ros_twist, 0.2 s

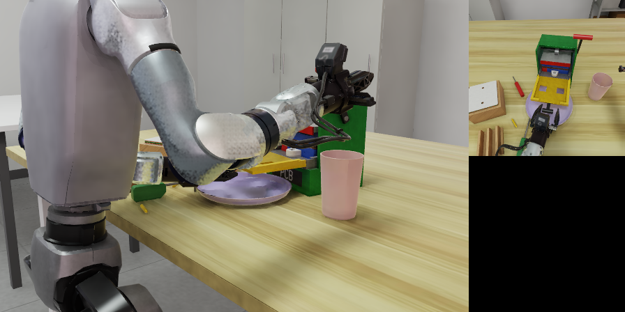R 371 -224 249, 97 -3 25, 4 100 -1, 0. L 276 26 58, 95 -29 -12, 29 96 -1, 59. Camera -265 -676 291, 61 76 -22, 78 -62 0

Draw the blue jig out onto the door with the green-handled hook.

right_twist: {linear: {x: 0.000, y: 0.000, z: 0.000}, angular: {x: 0.00, y: 0.00, z: 0.00}}
right_gripper: {position: 0.000}
left_twist: {linear: {x: -0.037, y: 0.014, z: 0.065}, angular: {x: 0.03, y: -0.01, z: -0.02}}
left_gripper: {position: 0.062}
